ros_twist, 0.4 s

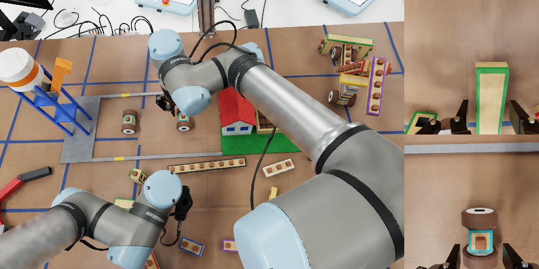R 612 86 75, 0 0 -100, 3 -100 0, 48. L 320 193 19, 4 34 -94, -99 10 0, 48. Camera 192 -19 828, 41 5 -91, 0 -100 -5

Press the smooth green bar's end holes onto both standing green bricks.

right_twist: {linear: {x: 0.000, y: 0.000, z: 0.000}, angular: {x: 0.00, y: 0.00, z: 0.00}}
right_gripper: {position: 0.048}
left_twist: {linear: {x: 0.001, y: -0.001, z: 0.000}, angular: {x: 0.00, y: -0.01, z: 0.02}}
left_gripper: {position: 0.007}
